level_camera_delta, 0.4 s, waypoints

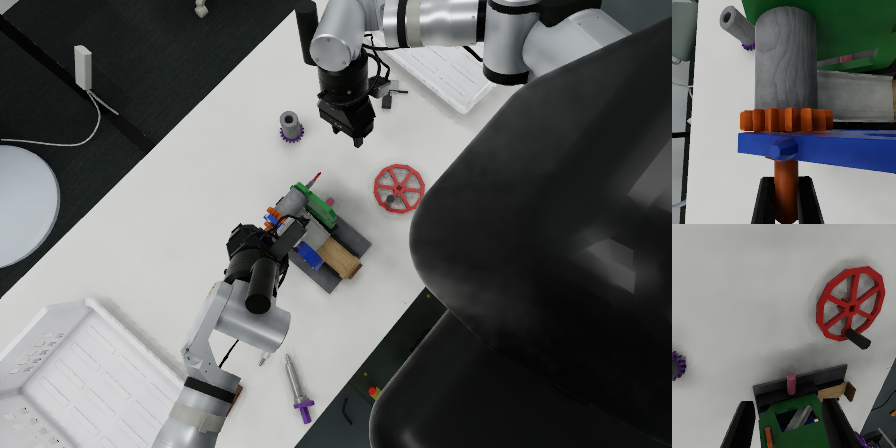R 23 781 345, 9 95 -29, 74 -26 -62, 53. L -149 779 122, -6 80 60, 67 48 -57, 16. Camera 932, 0 98 19, 100 0 0

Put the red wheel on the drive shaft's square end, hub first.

R500500500500500500499 L499501500507500508484
